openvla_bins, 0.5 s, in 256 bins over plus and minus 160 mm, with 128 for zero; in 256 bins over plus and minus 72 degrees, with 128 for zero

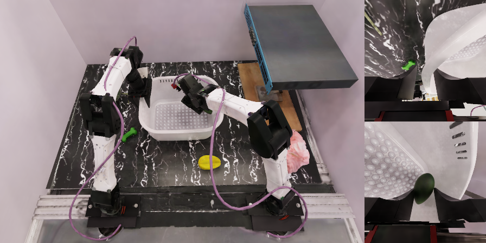R 97 -87 933, 6 -17 98, 61 -78 -17, 54. L -175 -78 913, 16 49 85, 99 -3 -17, 45. Camera 852, -2 -50 -86

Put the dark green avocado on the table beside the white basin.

128 128 128 128 128 128 142 128 128 128 128 128 128 135
